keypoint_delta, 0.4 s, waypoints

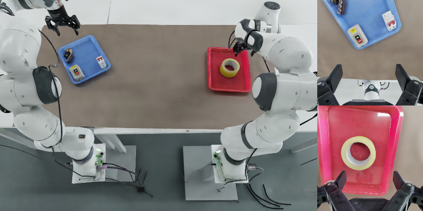R 477 987 765, -1 100 1, 100 1 1, 89. L -471 820 775, 0 99 -11, 100 0 5, 89. Camera 1151, -1 91 41, 100 1 0

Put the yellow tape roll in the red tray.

R502500504508500499499498499 L500500500
